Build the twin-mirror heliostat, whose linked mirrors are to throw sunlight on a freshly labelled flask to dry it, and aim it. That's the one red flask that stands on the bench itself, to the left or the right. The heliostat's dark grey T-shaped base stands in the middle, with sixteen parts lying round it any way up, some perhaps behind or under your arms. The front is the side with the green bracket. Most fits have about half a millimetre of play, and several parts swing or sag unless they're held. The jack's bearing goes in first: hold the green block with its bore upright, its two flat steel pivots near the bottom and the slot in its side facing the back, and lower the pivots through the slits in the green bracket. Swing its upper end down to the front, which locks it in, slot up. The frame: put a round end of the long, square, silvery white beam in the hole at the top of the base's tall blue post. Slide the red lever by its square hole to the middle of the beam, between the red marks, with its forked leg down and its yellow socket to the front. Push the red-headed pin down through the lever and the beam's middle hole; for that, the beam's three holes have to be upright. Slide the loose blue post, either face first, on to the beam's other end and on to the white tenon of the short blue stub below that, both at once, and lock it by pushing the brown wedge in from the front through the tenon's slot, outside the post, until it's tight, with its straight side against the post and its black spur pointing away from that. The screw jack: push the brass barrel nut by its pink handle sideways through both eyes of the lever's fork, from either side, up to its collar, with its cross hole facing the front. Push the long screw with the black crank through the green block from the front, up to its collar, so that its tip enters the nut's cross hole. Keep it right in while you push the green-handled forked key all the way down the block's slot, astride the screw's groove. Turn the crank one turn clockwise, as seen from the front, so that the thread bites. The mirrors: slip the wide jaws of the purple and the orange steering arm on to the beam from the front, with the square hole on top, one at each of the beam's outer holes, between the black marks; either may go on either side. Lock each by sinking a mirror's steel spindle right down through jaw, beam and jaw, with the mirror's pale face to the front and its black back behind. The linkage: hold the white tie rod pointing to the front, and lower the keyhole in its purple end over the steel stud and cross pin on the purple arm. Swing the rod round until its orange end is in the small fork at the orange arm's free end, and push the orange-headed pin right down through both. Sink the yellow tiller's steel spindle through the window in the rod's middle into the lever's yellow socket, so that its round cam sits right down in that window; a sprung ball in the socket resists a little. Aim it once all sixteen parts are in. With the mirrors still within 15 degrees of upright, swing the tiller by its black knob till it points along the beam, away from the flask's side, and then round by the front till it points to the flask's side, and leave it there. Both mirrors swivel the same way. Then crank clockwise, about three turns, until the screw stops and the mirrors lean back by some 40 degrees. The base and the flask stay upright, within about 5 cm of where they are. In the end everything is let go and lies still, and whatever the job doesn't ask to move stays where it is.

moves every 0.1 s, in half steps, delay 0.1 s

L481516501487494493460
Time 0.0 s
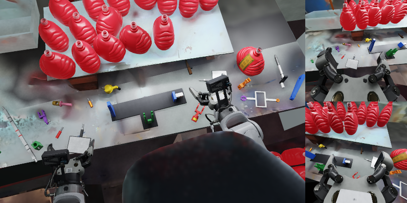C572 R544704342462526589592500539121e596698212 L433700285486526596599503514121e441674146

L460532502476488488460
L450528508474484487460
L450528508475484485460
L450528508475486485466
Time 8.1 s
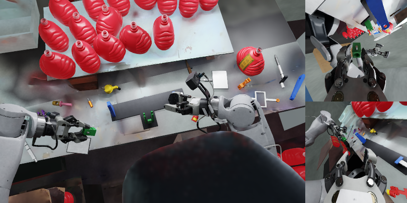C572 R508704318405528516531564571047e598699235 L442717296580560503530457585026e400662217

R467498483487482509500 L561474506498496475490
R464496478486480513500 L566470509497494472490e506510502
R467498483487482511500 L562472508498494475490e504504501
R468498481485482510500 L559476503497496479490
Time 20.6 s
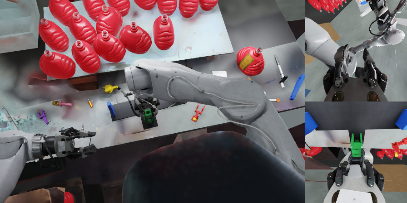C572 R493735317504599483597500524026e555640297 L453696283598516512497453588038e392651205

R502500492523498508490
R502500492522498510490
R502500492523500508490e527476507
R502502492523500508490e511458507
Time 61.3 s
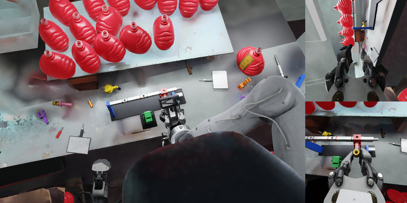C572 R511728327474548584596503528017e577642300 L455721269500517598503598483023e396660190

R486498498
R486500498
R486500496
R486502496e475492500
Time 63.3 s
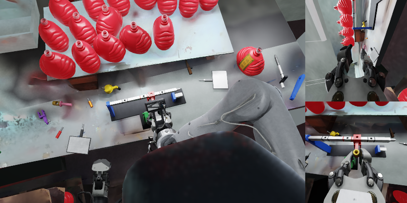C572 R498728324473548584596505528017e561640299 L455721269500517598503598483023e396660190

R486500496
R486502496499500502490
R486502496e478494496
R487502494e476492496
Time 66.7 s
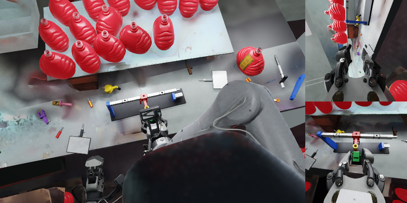C572 R496725315472547583596506529030e555638297 L448726272494533594517593469028e394656190

R542492490497494497500 L475502516490492489500
R557490494497492497500 L469512515485488486500
R567492497497494497500 L466506518487488488500
R567494495497494497500 L470508519487490486500
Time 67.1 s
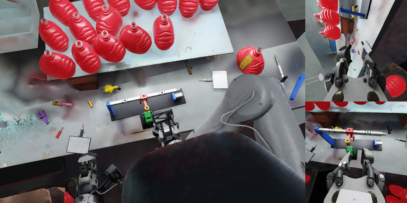C572 R505723312469550581594505533030e560632299 L441729275490543590528588461028e392652190

R572494494495494495500 L466512520485488486500
R567494495495496495500 L466508518487490488500
R567492497497494497500 L468506519487490486500
R571492496497492497500 L466510520483488485500
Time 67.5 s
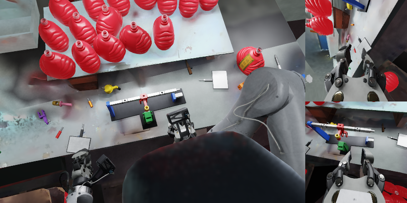C572 R518721311466553578593504537030e568626300 L435732278489554583540579454028e391648191

R569494496497496495500 L468508520487488488500
R537496500 L459510522485486486500
R512498501e527502501 L453518521478484480500
Re527506501 L445514529478482480500
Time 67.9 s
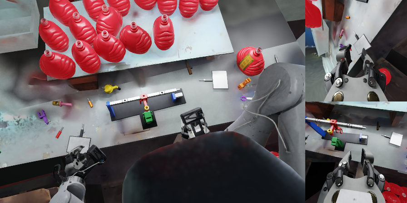C572 R528720310465554576592502540030e574621300 L429736280489567573554566448028e390645191

L444512531480484482500
R499502498 L444514531480484482500
R497502497 L445514529478482482500
R497502497 L447514529478482480500
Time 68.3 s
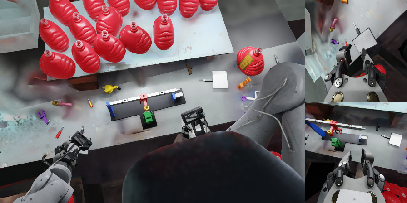C572 R529720310465554576592503540030e577622300 L419740284492580559569547445028e389643193

Re523510500 L448514532480482480500
Re527510501 L447516529480482480500e505522522
R504500501 L447518529478482480500e507528527
L466512518487488488500
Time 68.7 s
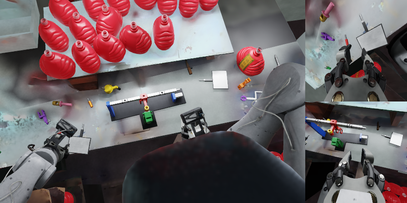C572 R528721310465555576592503540030e579624300 L409744289499590544581526448028e389645197

L471508517490490491500
Re525510498 L476512514485490488500
Re529512499 L466510520486488490500
L481504516493492494500
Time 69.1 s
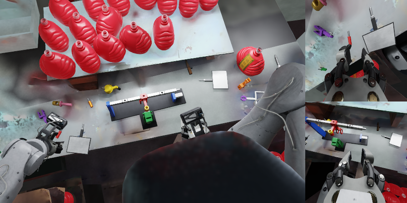C572 R528720310465554576592503540030e581624300 L403747291504594534587514452028e391648201

L485504510495494495500
L487506509494494492500
Re528512497 L483504510493494494500
Re532514498 L485504510493496494500
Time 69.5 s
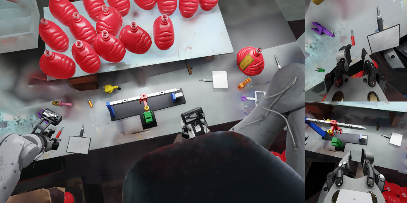C572 R528720310465554576592503540030e583625300 L399748293507595529589507456028e392650205

L487504509495496495500
L487504509495494495500
L488504507493494494500
L492502508
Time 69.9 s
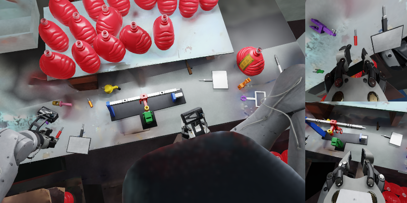C572 R528720310465555576592503540030e586627300 L397749294510596525591501458028e392652208

Re519508497 L497500505
Re519508497
hold
hold
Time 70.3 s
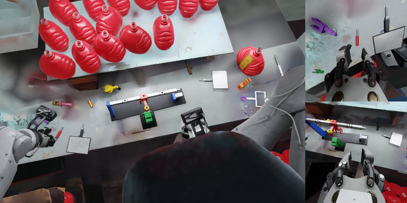C572 R528720310465555576592503540030e587628300 L396749295511596524591500459028e393652210

hold
L505512505
L506524508
L505526505502502501500
L502524501
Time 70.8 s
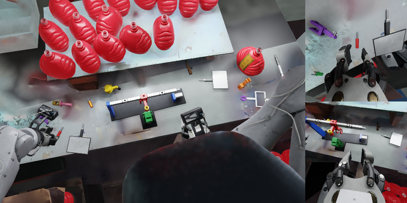C572 R528720310465555576592503540030e588628300 L397752296511596525591500459028e394654211

L502520501
L504518501
L502512501
L501512498
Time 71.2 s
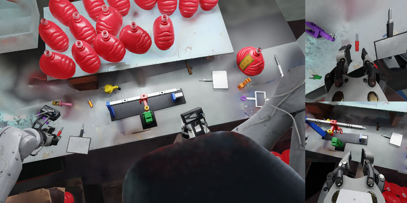C572 R528720310465555576592503540030e588628300 L397755297511596525591501459028e395655212

L500514500
L502518501
L502512501498500499471
L501506498498500499471
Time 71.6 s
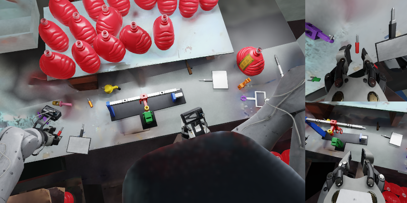C572 R528720310465555576592503540030e588628300 L397757297511596525591500459023e396657213

L499502498500500500483
L499500498500500500491
L499500498500500500491
L501502498500500500491
